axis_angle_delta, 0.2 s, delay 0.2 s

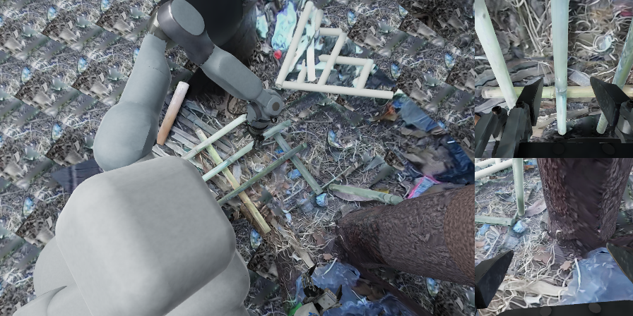R 297 -312 221, 79 24 -56, 28 -96 -3, 101. L 338 231 142, -19 -1 -98, 4 -100 0, 53. Camera 108 -55 1352, 13 21 -97, 84 -54 0

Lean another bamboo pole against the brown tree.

left position: -0.3 0.1 -6.0; rotation: 0.56 -0.40 -0.73 0.7; gripper: 5.4
